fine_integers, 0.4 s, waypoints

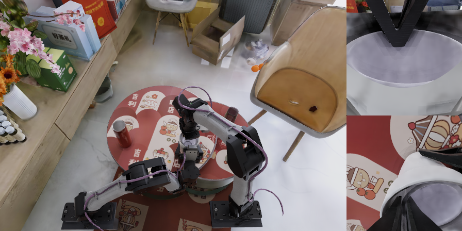R 311 -112 120, 8 2 -100, -97 -25 -8, 5. L 293 -118 60, 100 1 0, 1 -100 -1, 80. Camera -129 -27 975, 54 -2 -84, -1 -100 2
31122,-11202,12036,-24331,18827,-701,505,29321,-11821,6029,-22148,39,-22136,7975

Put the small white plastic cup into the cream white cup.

31219,-11120,12133,-24338,18833,-689,2004,29347,-11807,5843,-22200,205,-22108,3829
